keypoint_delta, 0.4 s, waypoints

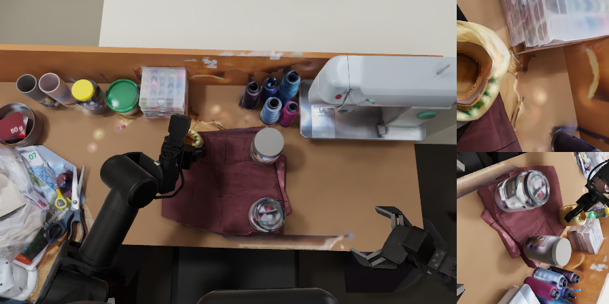R 308 776 -8, -62 65 44, 58 0 81, 107. L -119 925 235, 15 82 56, 96 1 -27, 81. Camera 993, 0 98 22, 100 0 0

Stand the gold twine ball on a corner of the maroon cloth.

R500500500500500500500500500 L499501501526501489478501505
